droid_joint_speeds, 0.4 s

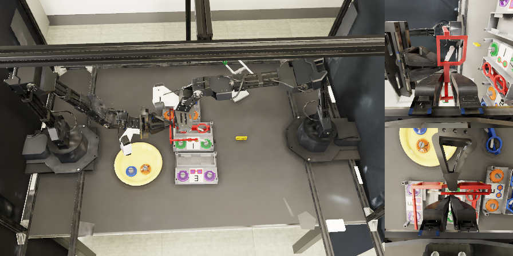R joints 1 22 -13 0 63 0, -3 59 174, -1 34 -94, 100 1 -1, 0. L joints 4 -6 67 12 -55 83, -2 86 171, -9 -99 -10, -1 10 -100, 7. Camera -628 38 1175, 52 -3 -86, -5 -100 0

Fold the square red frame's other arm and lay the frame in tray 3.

[0.22, -0.33, 0.36, -0.10, -0.02, 0.27, 1.00, 0.00, 0.00, 0.00, 0.00, -0.01, 0.00, 1.00]
